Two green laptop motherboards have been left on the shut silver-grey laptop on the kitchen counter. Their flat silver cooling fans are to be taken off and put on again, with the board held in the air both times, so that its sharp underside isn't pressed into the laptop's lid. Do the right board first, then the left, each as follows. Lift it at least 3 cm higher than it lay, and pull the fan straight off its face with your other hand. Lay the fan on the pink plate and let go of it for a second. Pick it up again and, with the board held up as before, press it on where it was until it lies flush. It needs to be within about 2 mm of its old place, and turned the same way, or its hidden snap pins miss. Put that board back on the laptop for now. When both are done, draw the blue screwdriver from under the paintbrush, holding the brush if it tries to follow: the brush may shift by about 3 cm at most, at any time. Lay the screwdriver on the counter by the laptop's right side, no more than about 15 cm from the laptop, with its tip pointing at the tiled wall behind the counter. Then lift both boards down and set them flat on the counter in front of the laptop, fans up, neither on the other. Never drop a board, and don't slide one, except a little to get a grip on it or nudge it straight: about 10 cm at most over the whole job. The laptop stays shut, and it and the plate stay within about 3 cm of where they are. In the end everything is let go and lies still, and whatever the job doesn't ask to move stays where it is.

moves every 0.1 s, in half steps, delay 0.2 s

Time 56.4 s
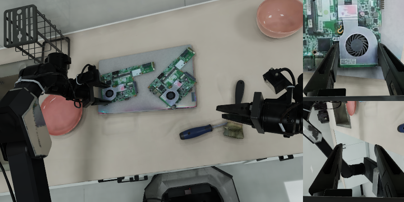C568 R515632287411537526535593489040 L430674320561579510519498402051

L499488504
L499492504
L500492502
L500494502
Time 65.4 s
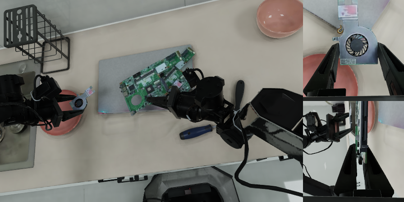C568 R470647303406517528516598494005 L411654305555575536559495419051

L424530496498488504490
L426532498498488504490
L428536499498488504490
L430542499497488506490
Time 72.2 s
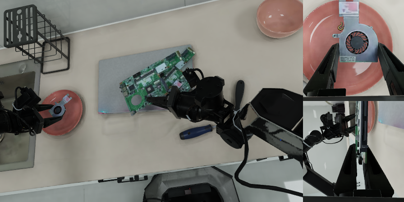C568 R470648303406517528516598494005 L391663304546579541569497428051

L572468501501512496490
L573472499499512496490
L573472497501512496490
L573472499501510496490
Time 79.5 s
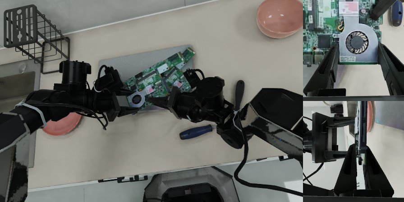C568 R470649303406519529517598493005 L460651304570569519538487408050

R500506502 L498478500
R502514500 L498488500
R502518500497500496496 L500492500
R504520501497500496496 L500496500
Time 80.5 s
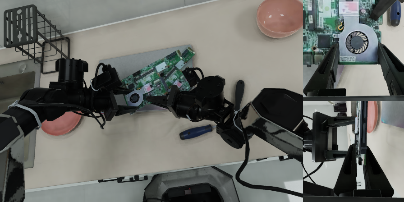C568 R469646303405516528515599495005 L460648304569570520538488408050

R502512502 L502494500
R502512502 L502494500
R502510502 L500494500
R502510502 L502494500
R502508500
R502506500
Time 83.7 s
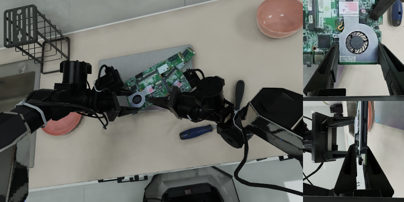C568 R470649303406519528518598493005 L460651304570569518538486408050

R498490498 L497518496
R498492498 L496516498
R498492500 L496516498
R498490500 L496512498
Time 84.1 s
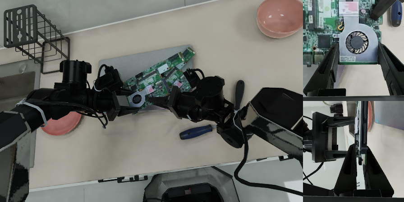C568 R470649303406519528518598493005 L460652304571568518537485408050

R498488500 L496510498
R498490500 L496512498
R498490500 L496510498
R498490500 L496510498
R498490500 L496510498
R498490500 L496512498
R498492500 L496512498
R498492500 L496512498
R498492500 L496512498
R498492500 L496512498
R498494500 L496512498
R498494500 L496512498
R498496500 L496512498
R498496500 L496514498
L496514498
L496514498
L496502498499498504490
L496488498501498504490
L496478498501498504490
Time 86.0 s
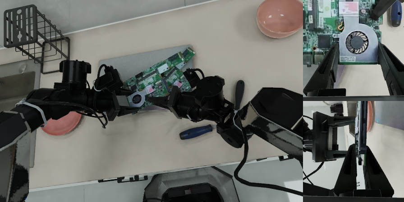C568 R470649304406519528517598493005 L460651304571568518537485408050

R502508498 L498476498501498504490
R502516498497502496496 L500486498
R504522499495502493496 L500494498
R504524501495502493496
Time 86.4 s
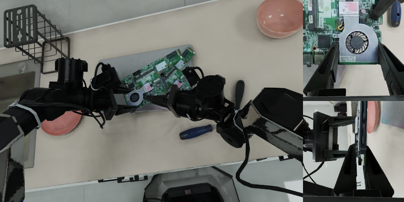C568 R469645303405515528514599496005 L460647304569569520538488408050

R504524501495502493496
R504522501495502493496
R504520501495502495496
R504518501 L502496500
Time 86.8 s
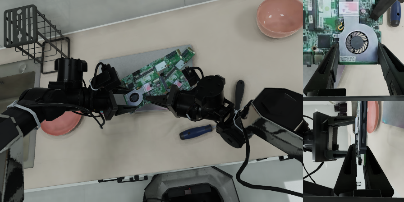C568 R469645303405515528515599495005 L459647304569570520538488408050

R504516501 L502494500
R504516502 L502494500
R504514502 L502494500
R504512501 L502494500
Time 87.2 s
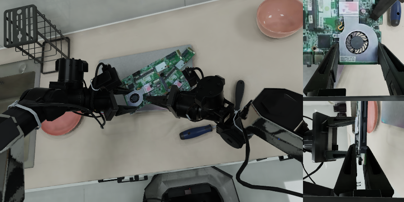C568 R469646303405516528515599495005 L459648304569570520539488409050

R504510502 L500494502
R502510502 L500496500
R502508502
R502508500
R502506500
R502506500
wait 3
R500500500500500498536
R500500500500500498536
R500500500500500500528
R500496500502500502508
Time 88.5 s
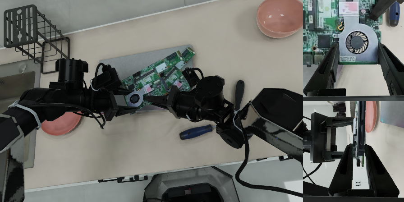C568 R469647303405517528516599494022 L460648303569570519539487409050

hold
hold
hold
R515498496
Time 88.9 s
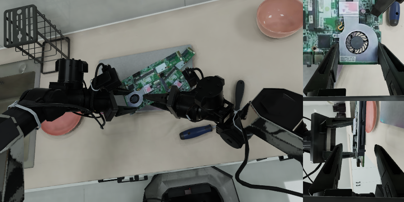C568 R469647303405516528516599495040 L459648303569570519539487409050

R529494492
R550492490499500496500 L485508508502502502490
R562484490 L470516516501502504490
R568484493499502490500 L450528526501500508490
R569492497496502481500 L442536529501502510490
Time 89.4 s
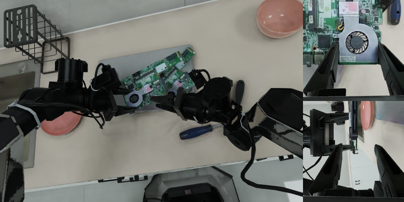C568 R475647301406518527517598494040 L458648304568570519538489408050

R568492505493500475500 L438538530501502510490
R567492511494500471500 L435538532501500510490
R560494516492500469500 L437538532503500510490
R552492519492500469500 L438542530503500508490
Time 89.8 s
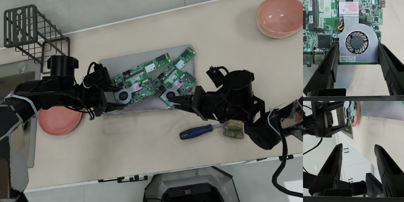C568 R490649300411537525535593489040 L446655310563575519536493407050

R548494520492500469513 L446548525501500508490
R542494520493502473513 L455548520499500506490
R532492516496502481508 L470538512
R526494514498500484500 L481534508500500502490
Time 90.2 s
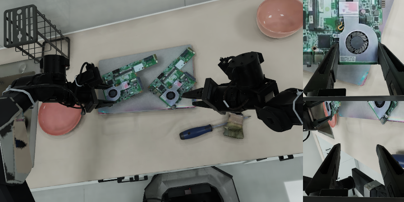C568 R499649303421557521555582484052 L436663315559578520535497407050

R525498511498500484500 L487532504
R521496511498502486500 L492532503
R517496510497502490500 L492530499
R513496508499500492500 L492524499
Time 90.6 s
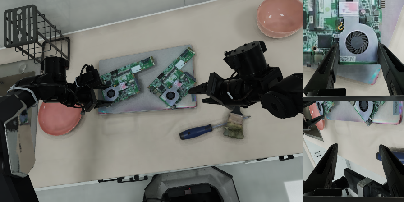C568 R503650304427565520563576482053 L434668317559578521535499406050

R511498507501500494500 L494516499
R511498506499500494500 L496514499
R513500506499502492500 L498518498
R515500508499502490500 L498520498
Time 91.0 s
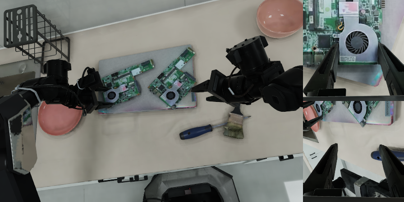C568 R506649305431570519568571481053 L433672317558578521535499406050

R513500508499500492500 L499518496
R507498507 L499512496
R503500504 L499508496
L499506496
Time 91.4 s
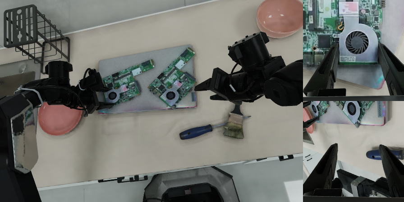C568 R508649306435573518571568481053 L433674317558578521535499406050

L499506496
L499506496
L499506496
L499506496
L498504498
L498504498
hold
R508502503499500494500 L498502500500500502516
R514504504497500490500 L498502500500500502516
R521502509494500483500 L500484500500500502514
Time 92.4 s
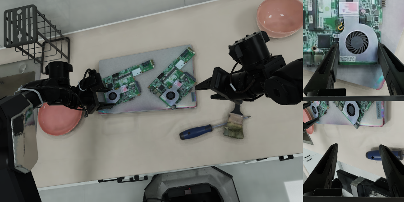C568 R509650307436574518572567480053 L433674317559578521535499406051

R527504510495500479500 L500466498
R530504514495500479500 L513448492
R533506512493500477500 L525432491504502499500
R534506515493500477500 L547446480504504497500
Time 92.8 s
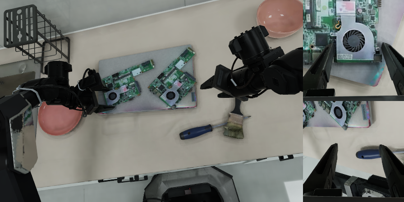C568 R513651308445582516580557479053 L433672316558579520535497407065

R532506514493500477500 L560466470502506496500
R532506514493500477500 L568486460502506496500
R530506514493500475500 L568494458502506496500
R532508514493500475500 L566496458502506498493
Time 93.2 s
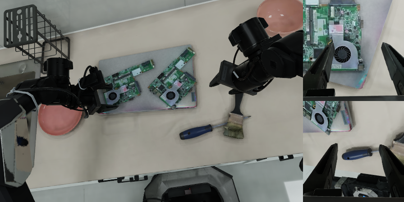C568 R521652310460591511588541476053 L441663312560577520534498406065

R530510514495498477500 L568496458502506498493
R533514512493500477500 L568496460502506496500
R533516512493500477500 L568496458502506496500
R533522512493500477500 L566496460502506496500
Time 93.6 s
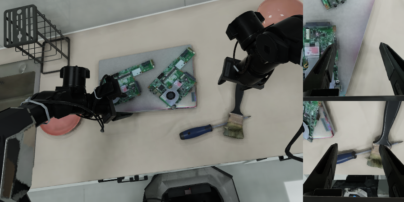C568 R528654312477597507594524475053 L453663305562576519532498405059

R533526512493500477500 L568496458502506496500
R527534510495500479500 L566496460502506498500
R521540509494500483500 L568496458502506498500
R511542506495500489500 L568494460502506496500
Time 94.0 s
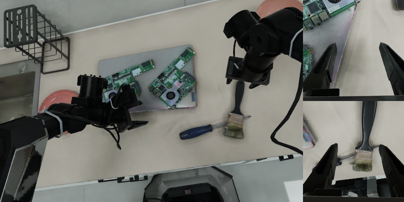C568 R535659314495600502597505475053 L466663296564574518529498404059

R506540503 L568496458502506496500
R502530502 L566498460504506497500
R502524498 L561498462504506497500
R500514500 L542498473
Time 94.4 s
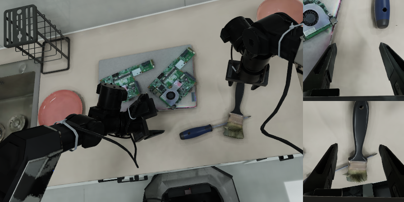C568 R537665315500600500597500475053 L477663290566573517527498404059

R500506500 L533502478
L530504484502502498500
L533506480
L526506483
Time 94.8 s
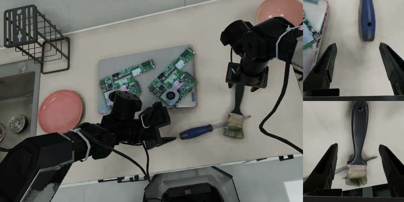C568 R537668315500600500597500475053 L485664286567572517525499403059

L520504486
L513506492500502498500
L511510495
L509514495
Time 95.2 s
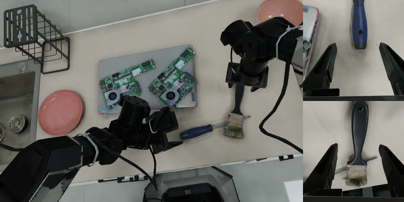C568 R537668315500600500597500475053 L489665283568572517525500403059

L509514493
L507510493
L505506495
L504500499
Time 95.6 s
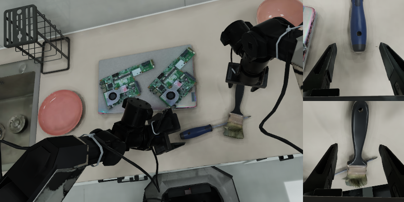C568 R537668315500600500597500475053 L490668282568571517524499403059

L504498499
L504498499
L504498499
hold
hold
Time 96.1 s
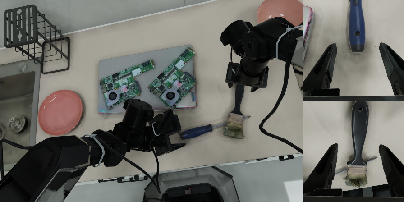C568 R537668315500600500597500475053 L491668282568571516524499403059

hold
R501514504 L512510504
R505530511 L521522507500498500500
R507538509 L526532505
R508536503 L522530505
R504528501 L515524506
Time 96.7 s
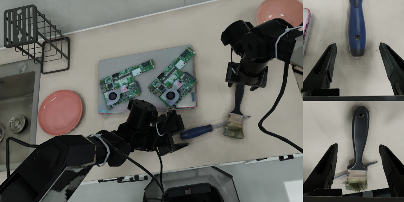C568 R538672317500600501597501475053 L494672282568571517525499403059

R502522502 L511518506502498498500
R502520502 L510514503
R502514500 L508508501
R500514498 L504512499
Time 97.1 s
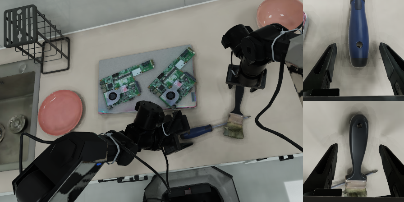C568 R538675318500600501597500475053 L496675284568571518526500403059

R498516500 L506514503
R500518500 L506516503
R500514498 L504512501
R500508498 L504504501
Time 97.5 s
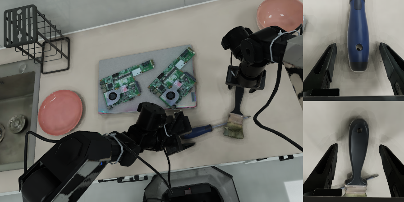C568 R538678318500600501597500475053 L497678283568571518526500403059

R498504498
R498502498500500500460 L502500502500500500460
R498502498500500500460 L500500502500500500460
R498500498500500500460 L500500502500500500460
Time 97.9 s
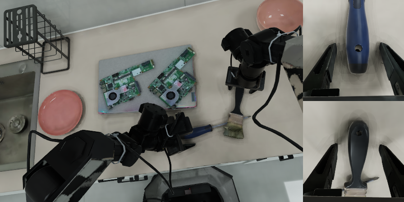C568 R538679318500600501597500475046 L497679283568571518526500403052

R498500500500500500475 L500500500500500500471
R500500500500500500475 L500500502500500500472
R500500500500500500475 L500500502500500500472
hold
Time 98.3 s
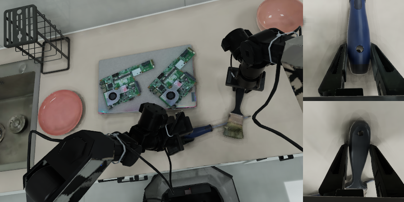C568 R538679318500600501597500475026 L498679284568571518526500403029

hold
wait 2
L488498496
L477496493500500502490
L451494488498500504490
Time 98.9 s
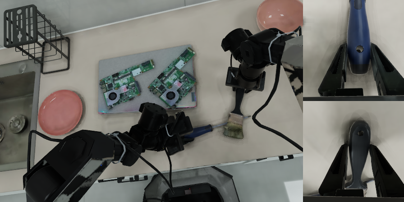C568 R538679318500600501597500475026 L498679284568571518526500403029

L436490484497498506490
L426488480
L424488478499500504490
L424486478499500506490
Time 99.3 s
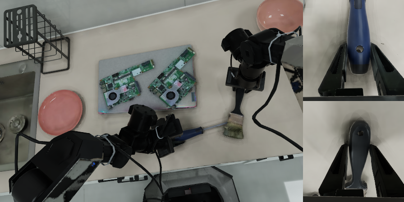C568 R538679318500600501597500475026 L487678281566573517526499403029

L426482480497496506490
R500500500500500500519 L445460485498486502490
R500500500500500500519 L461440491500476502490
R500500500500500500517 L494434503504468501490
